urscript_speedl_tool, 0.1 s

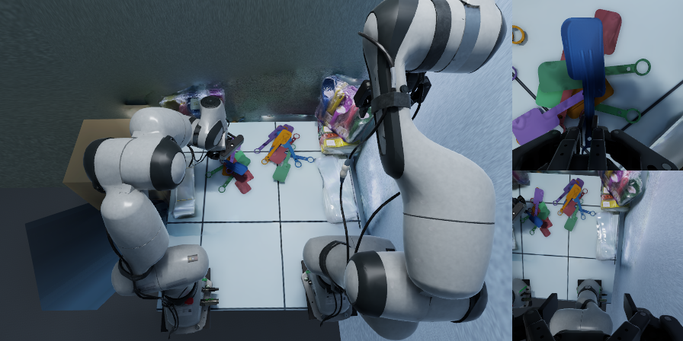R 293 569 463, 0 100 0, 100 0 7, 90. L -161 1114 677, 0 100 -2, -65 -1 -76, 13. Camera 1183, -1 88 48, 100 1 0

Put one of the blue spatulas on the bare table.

speedl(in_tool([0.000, 0.000, 0.000, 0.00, 0.00, 0.00]), a=5) # right
rq_move(0) # right
speedl(in_tool([0.162, 0.082, 0.004, -0.03, -0.04, -1.35]), a=5) # left
rq_move(255) # left
